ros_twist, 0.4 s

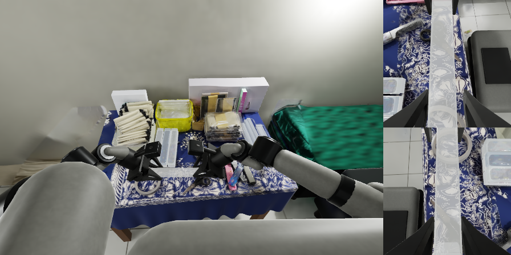R 397 43 102, 1 67 -74, 100 0 1, 29. L 394 166 99, -1 -71 -71, -100 2 -1, 37. Base. Camera 64 61 650, 70 -1 -72, -1 -100 0

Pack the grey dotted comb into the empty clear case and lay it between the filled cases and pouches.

right_twist: {linear: {x: -0.003, y: 0.002, z: -0.001}, angular: {x: 0.00, y: 0.01, z: 0.01}}
right_gripper: {position: 0.021}
left_twist: {linear: {x: 0.006, y: 0.006, z: -0.003}, angular: {x: 0.02, y: 0.00, z: 0.03}}
left_gripper: {position: 0.000}
cmd_vel: {linear: {x: 0.000, y: 0.000}, angular: {z: 0.000}}
